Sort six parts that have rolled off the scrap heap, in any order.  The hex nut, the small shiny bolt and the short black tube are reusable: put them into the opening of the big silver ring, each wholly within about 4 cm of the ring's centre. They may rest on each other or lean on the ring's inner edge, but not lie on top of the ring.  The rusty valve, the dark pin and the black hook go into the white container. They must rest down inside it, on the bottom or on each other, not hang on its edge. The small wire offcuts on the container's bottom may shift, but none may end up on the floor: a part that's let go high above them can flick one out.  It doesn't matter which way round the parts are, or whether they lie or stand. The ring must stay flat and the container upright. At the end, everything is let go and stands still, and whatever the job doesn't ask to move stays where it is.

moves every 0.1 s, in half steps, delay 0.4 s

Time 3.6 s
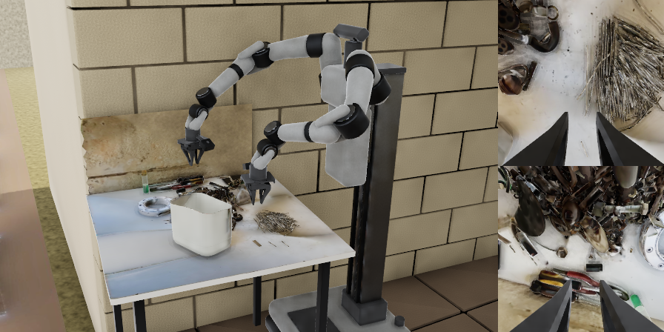C520 R442678732499600500425500434026e508581772 L501689669498599510595499530026e567603623

R487534500 L477512523504504501500
R490530498 L477510523503504503500
R492526499 L477508522503502503500
R494524498 L480508520504502501500
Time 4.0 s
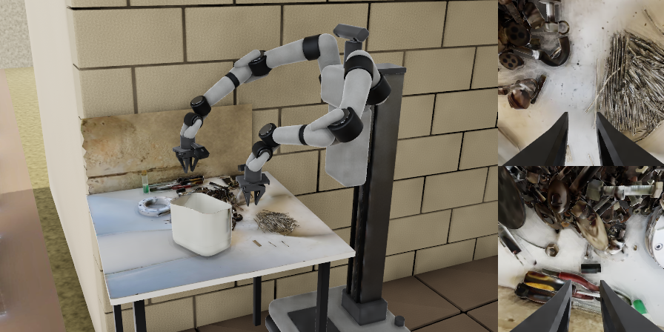C520 R437686735499600501425500434026e506588769 L497691673497599512595499530026e563606625

R494522498 L480506518506502502500
R497516497 L485502512
R499514496 L490502511
R497514497 L488502510
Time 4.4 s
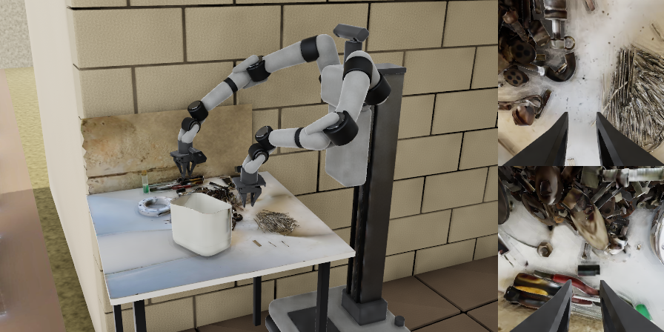C520 R436690736500600501425500434026e505591767 L494693675497599513596499530026e561609627

R498516499 L486502514503504503500
R501512496 L490500511
R502510494 L491500507
R500510494 L488500509
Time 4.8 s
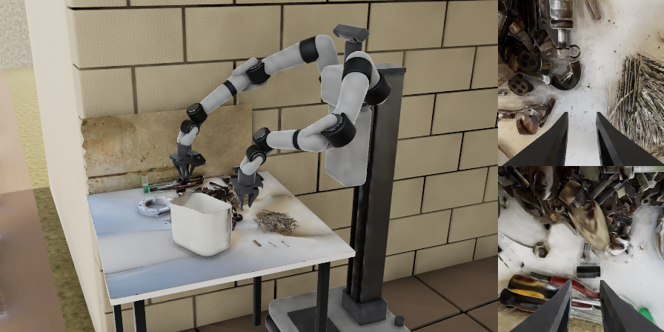C520 R434692737499600501425500434026e505593766 L492695677496599514596500529026e560610628

R501512498 L486502510
R503514499 L487502512
R501510496 L492500510
R503506492 L495496507
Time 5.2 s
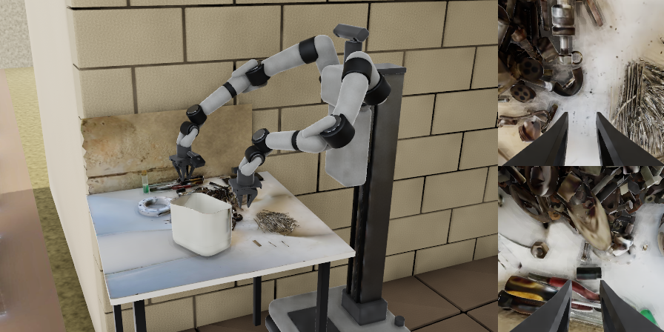C520 R434693737499600501425500434026e505595765 L491695678495599515596500529026e559611629

R501502492 L496496505
R501502492 L496496505
R501502492 L496496505
R501502492 L496496505
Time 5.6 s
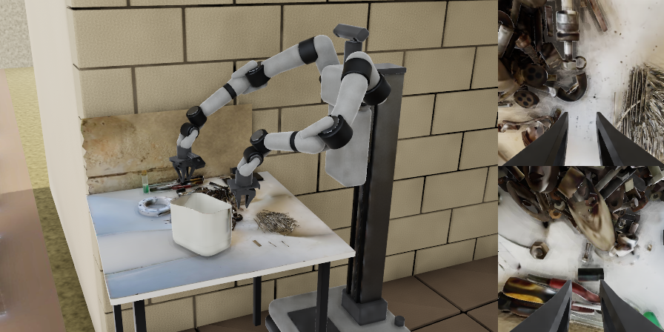C520 R434695738500600501425500434026e505595765 L490696679495599515596500528026e558612629

R501502496 L499498504
hold
hold
hold
R499512502500506500494 L499510504
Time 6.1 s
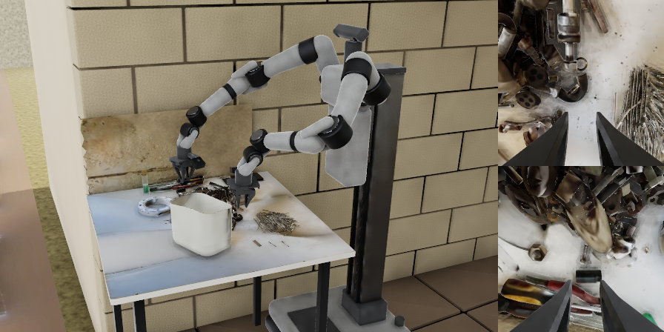C520 R435695737500600500425500434026e504596765 L490696679495599516596500528026e558612630

R501524503500512500494 L497522509
R502532501501516498500 L498528512
R503530497501516498500 L498528512
R503526497500516500500 L498526512502500501500
R503524497500514500500 L498526510
R503522499500510500500 L499524508
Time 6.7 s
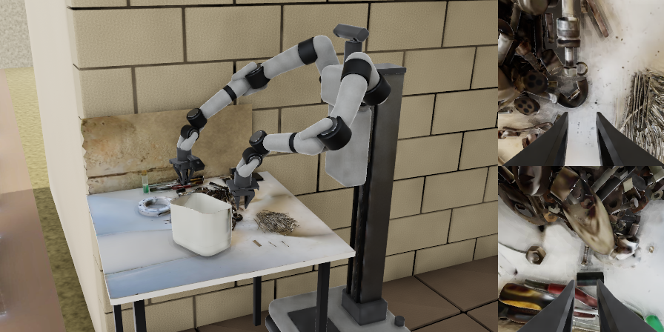C520 R434699738500600500422500438020e504598764 L489698681496599516596500528026e557614631

R501520496498506499500 L495520507
R501512496 L496514505
R501510498 L497512503
R501510498 L497510501
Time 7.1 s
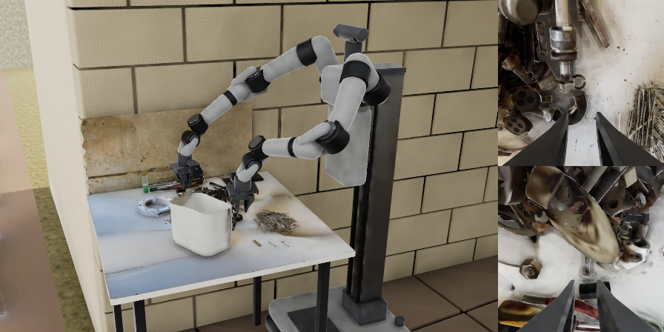C520 R435703738499600501416500445020e504601762 L489703683496598517596499528026e557617633

R501512496 L499512504
R502512494 L498512506
R501510496 L499512504
R501506496 L499508502
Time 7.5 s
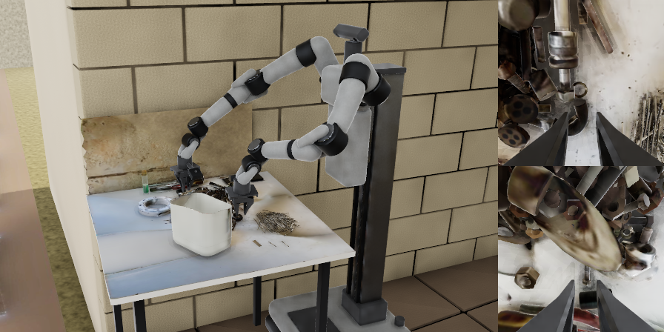C520 R434706738499600500415500447020e504603761 L489706684496598517596499528026e556619634

R501504496 L498506499
R499504497 L498506499
R499502496500500500480 L500506500498500499473
R501502496500500500480 L501504498500500500473
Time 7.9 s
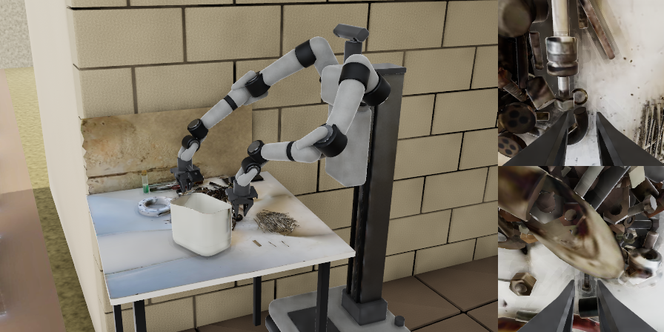C520 R435708738500600500416500446020e504604760 L488707685496598517596499528026e556620635

R501502496500500500492 L501502498499500502486
R501500496500500500493 L501502496499500502486
R501500496500500500493 L501502496498500499486
R501500496500500500493
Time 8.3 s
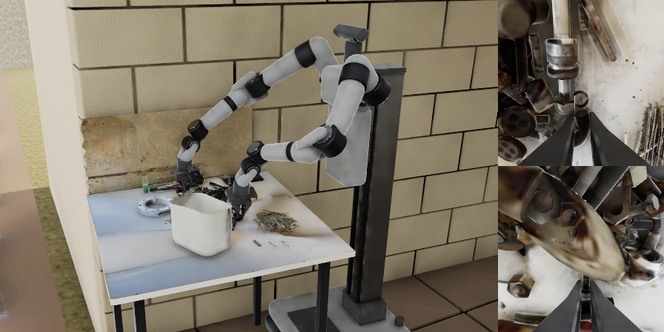C520 R434708738500600500416500446007e504605759 L488707685496598517596499528014e555620635

hold
hold
hold
hold
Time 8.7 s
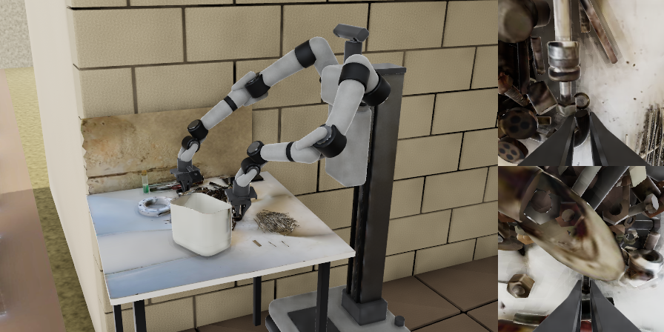C520 R434708738499600500415500447007e504605759 L488707685495598517596500527014e555621636

hold
hold
R500490500 L501492496
R500482500 L504484495
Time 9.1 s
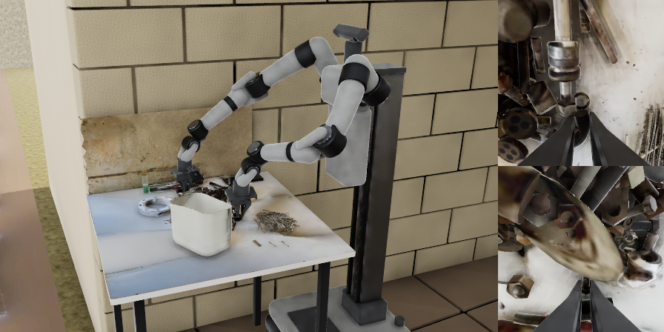C520 R434708738499600500415500447007e504604760 L488707685495598517596500527014e555620635

R498470499497508503493 L499462491502496501490
R493460508493518506493 L497446484503492503490
R487464502493520508493 L490436475503490503490
R481472499495518509493 L478428466503488503490
R485482495495514507493 L477436470501490503490
R488488487493512506493 L477438470503492503490
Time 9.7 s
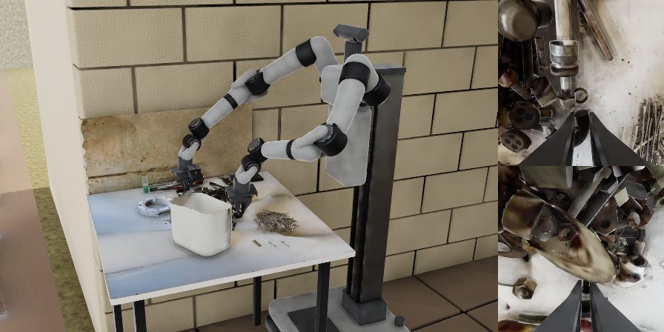C520 R435704735498600497413497450007e504602762 L489703685495598518596500529014e556618633

R483488488493514506493 L481436472504492501490
R484488490496514505493 L477438468503490503490
R484490486495514507493 L474440465503490503490
R481488476493514508493 L476442466504490501490
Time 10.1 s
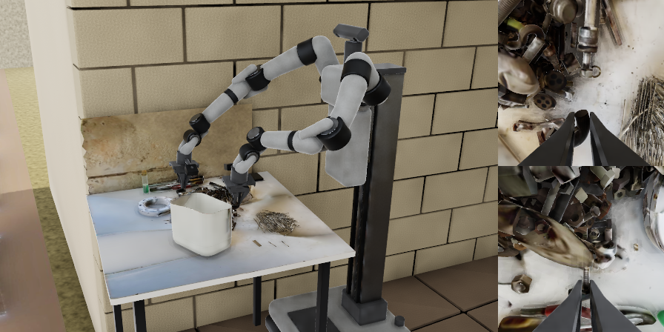C520 R432700733492599494409490460007e505599765 L485691679492598519594501534014e558612630

R484490473492512505493 L476444466503492503490
R486494476492512505493 L470444459503492503490
R482496479493514506493 L469450457504490501490
R485498482494514504493 L469454457503490503490
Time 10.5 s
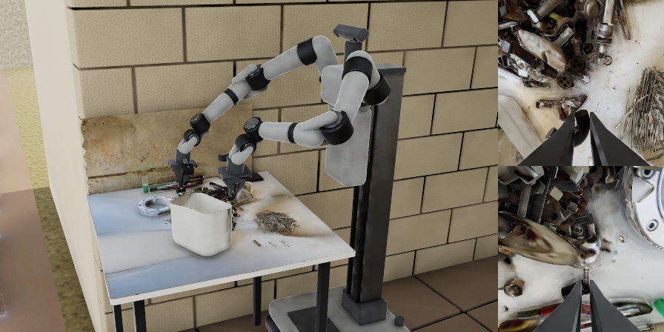C520 R429698732487599493406485470007e504599764 L480680673490597521592501540014e559607627

R484500479494514504493 L466458453502492505490
R480500484493516506493 L465464451503492503490
R483502488493514506493 L468470454503492503490
R483502483493516506493 L466474458503490503490
